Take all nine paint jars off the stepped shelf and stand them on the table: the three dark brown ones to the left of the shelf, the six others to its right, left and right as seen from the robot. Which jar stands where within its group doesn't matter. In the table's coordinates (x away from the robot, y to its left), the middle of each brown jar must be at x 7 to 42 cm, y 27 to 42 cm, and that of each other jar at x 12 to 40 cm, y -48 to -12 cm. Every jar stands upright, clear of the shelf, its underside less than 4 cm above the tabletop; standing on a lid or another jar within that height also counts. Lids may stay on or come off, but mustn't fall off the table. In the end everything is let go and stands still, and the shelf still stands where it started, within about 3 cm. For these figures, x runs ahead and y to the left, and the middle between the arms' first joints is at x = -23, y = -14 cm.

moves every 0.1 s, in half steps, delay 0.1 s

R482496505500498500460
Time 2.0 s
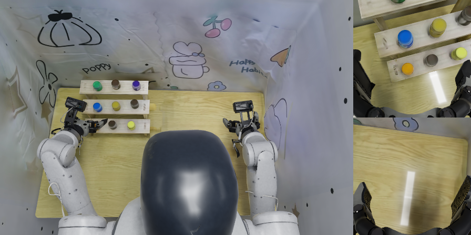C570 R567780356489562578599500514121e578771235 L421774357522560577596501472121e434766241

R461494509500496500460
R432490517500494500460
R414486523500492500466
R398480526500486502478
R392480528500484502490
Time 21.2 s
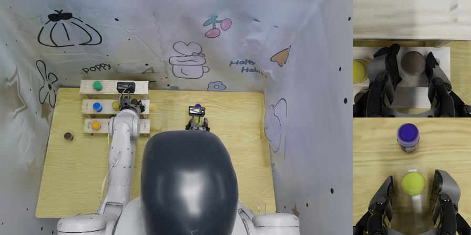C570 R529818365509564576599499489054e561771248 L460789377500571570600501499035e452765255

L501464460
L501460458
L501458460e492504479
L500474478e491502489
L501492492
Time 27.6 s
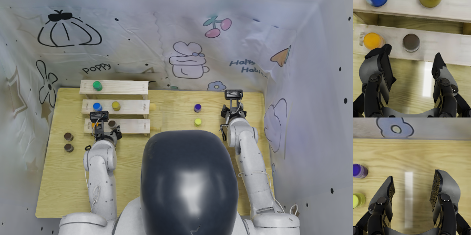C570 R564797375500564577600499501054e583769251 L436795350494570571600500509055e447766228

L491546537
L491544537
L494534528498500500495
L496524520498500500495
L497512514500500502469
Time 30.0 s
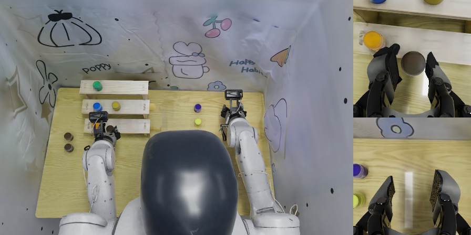C570 R564797375500564577600499501054e583769251 L433796348494571570600500509035e445766226

L425514458
L410520449
L406520448
L404526446
L404532446
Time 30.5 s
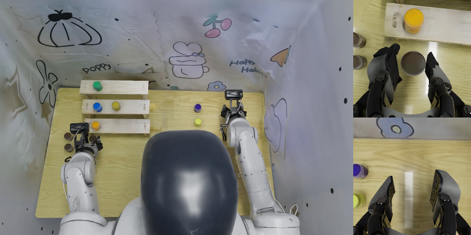C570 R564797375500564577600499501054e583769251 L413800337495571571600499508035e439763217

L404538448
L406540450
L419544458
L429546462
L448546474
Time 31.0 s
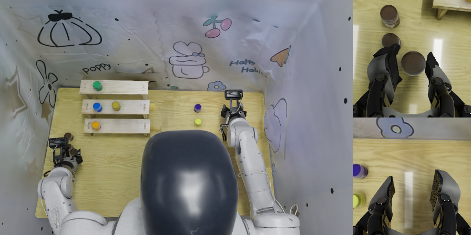C570 R564797375500564577600499501054e583769251 L393810326494571570600500509035e432760211

L459544481
L475536490
L482530497
L492518503
L496512504
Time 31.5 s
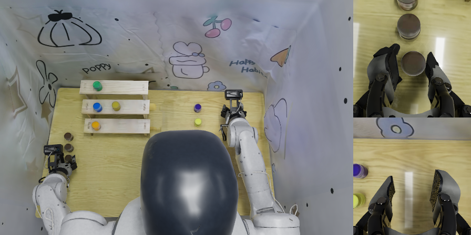C570 R564797375500564577600499501054e583769251 L387819324493571570600500510035e430759211

L498504504502500500521
L498502502502500502521
L498500502500500502515
hold
hold
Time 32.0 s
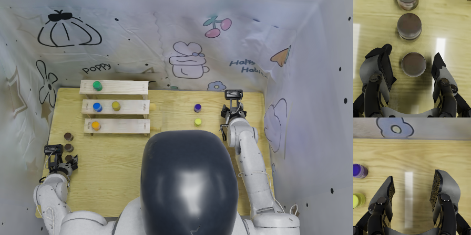C570 R564797375500564577600499501054e583769251 L387819324493571570600501509054e430759212

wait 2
L502482496
L507462492
L518438505
L527426518
L537418541504502500500
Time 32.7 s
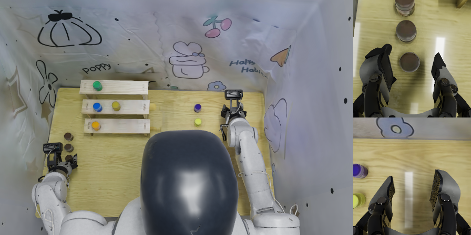C570 R564797375500564577600499501054e583769251 L390809325493572569600501510054e430760212

L544418558506504500500
L549420568506506500500
L547424572506506500500
L546428578506506500500
L548430580506506500500
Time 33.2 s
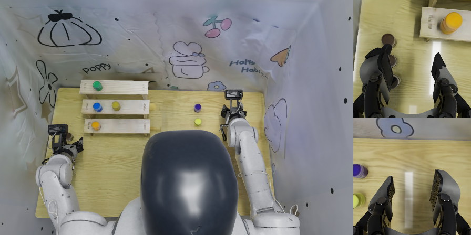C570 R564797375500564577600499501054e583769251 L400792339495570571600500507054e430762221

L546432582508506501500
L546434584508508501500
L546440584506506502500
L543442586506506502500
L547444586504506500500
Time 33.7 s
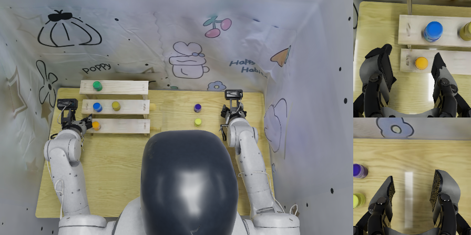C570 R564797375500564577600499501054e583769251 L413775361499566575600500501054e427764242

L543446586504504500500
L538452575
L531460563
L523470544e489486543
L518478529e486488529
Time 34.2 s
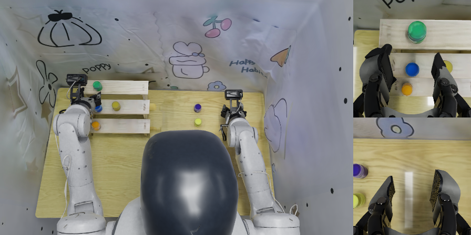C570 R564797375500564577600499501054e583769251 L422766377500565576600500500054e427762259

L505492514
L502498504
hold
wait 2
L496518520
L497536542
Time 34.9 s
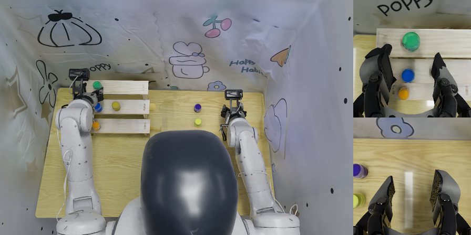C570 R564797375500564577600499501054e583769251 L423764381500565576600500500054e426761263

L498544546
L503542542
L503534532500502500496
L504524522
L501512512500500500469
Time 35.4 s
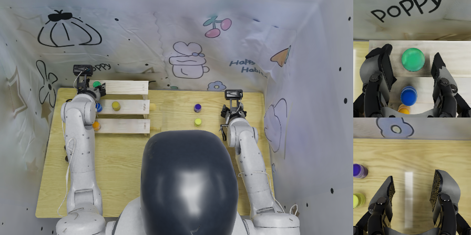C570 R564797375500564577600499501054e583769251 L423774391500565576600500499051e427759267

L501506508500500500471
L502502504502500500482
L504502502502500500488
L504492498500500500488
L502482496500502500488
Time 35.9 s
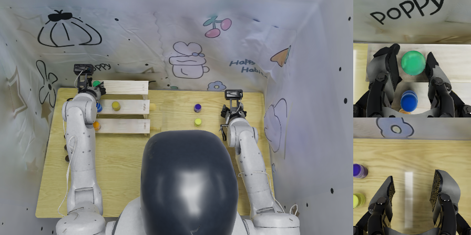C570 R564797375500564577600499501054e583769251 L423774391500565576600501500035e427759268

L501462486
L500448476
L498444476
L498448476
L497468486
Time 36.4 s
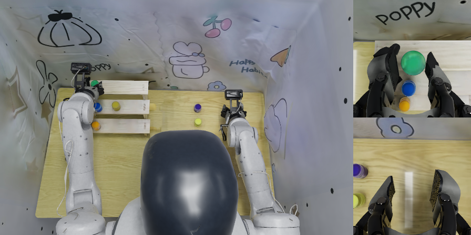C570 R564797375500564577600499501054e583769251 L423763386501565576600501499035e426759268

L498486498
hold
hold
L519506493
L537514485
L566528473
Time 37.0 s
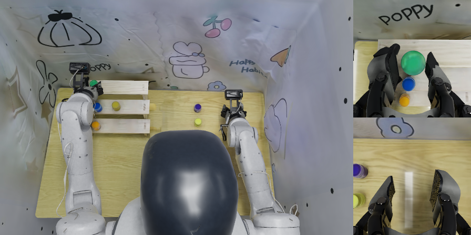C570 R564797375500564577600499501054e583769251 L425762385500564577600501499035e427759267

L583534468500504498490
L599540462498508498490
L601542460498508500490
L608542458500510500490
L608542458500510500490
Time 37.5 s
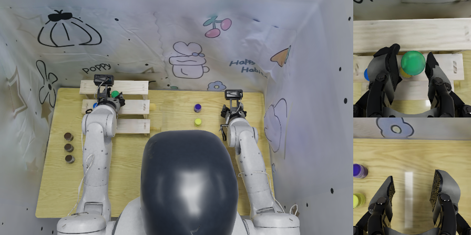C570 R564797375500564577600499501054e583769251 L446771377503565576600501495035e435764258

L606544456500510498490
L608542458500510498490
L606544458498510500490
L608542458498510500490
L606544458498510498490
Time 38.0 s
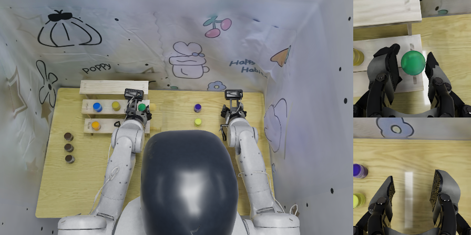C570 R564797375500564577600499501054e583769251 L473781367509564576599501488035e443767248

L608546458500510498490
L606548458500510500490
L608550458498510500490
L603552460498510500490
L603554460498510500490
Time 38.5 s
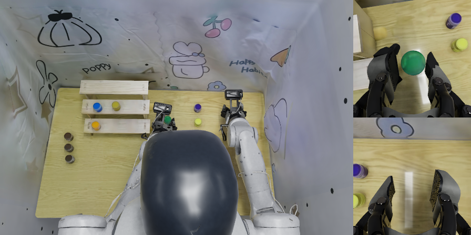C570 R564797375500564577600499501054e583769251 L499792357515564575598501480035e451767241

L599558462498508500490
Re498500500 L562536477e510498503
L560538479498504500490
Re500500500 L539522491e499500514
L549534484500504500490
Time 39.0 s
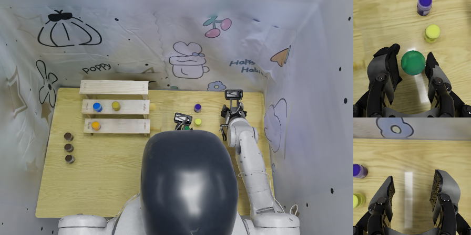C570 R564797375500564577600499501054e583769251 L519804349519565573597500475035e456766241

Re498500500 L526520496e497500514
L541538485498504500490
L541540493
Re500500500 L529532490e503498514
L522526496
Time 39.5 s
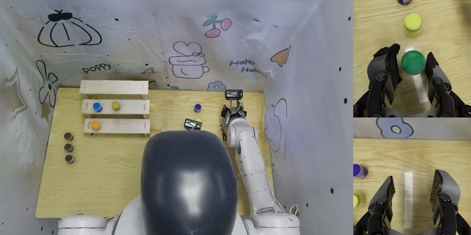C570 R564797375500564577600499501054e583769251 L527813347520565573597500474035e459766244

L518528501
L514534497
L508520503
L506512502e495500514
L504504502500500500521e491500515
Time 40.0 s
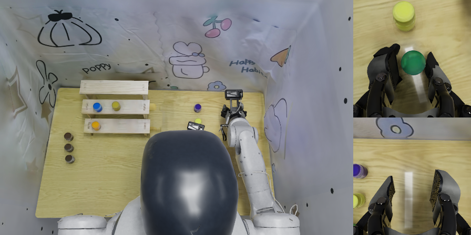C570 R564797375500564577600499501054e583769251 L529819347520565573597500474035e459766246

L502502502502502500521
L500502502500502500516
hold
hold
hold
